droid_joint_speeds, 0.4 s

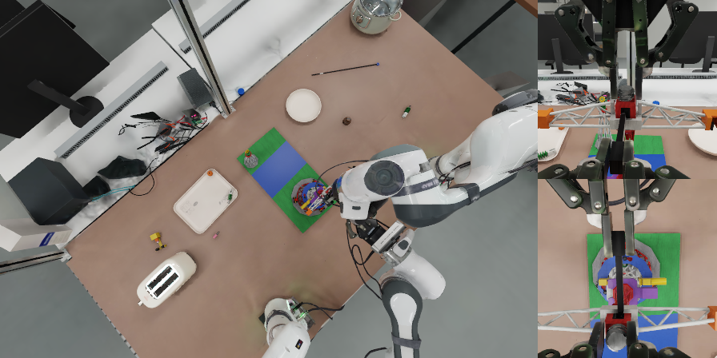R joints 20 10 44 -87 -8 94 -114, 303 0 415, 1 -1 -100, 0 100 -1, 20. L joints 9 -79 -82 -128 -6 136 -75, 221 3 385, 97 4 -26, 4 -100 1, 11. Camera 409 205 1181, 10 -9 -99, -68 -74 0

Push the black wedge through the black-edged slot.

[0.00, 0.00, 0.00, 0.00, 0.00, 0.00, 0.00, 0.99, 0.03, 0.01, 0.00, -0.01, 0.00, 0.04, 0.01, 1.00]
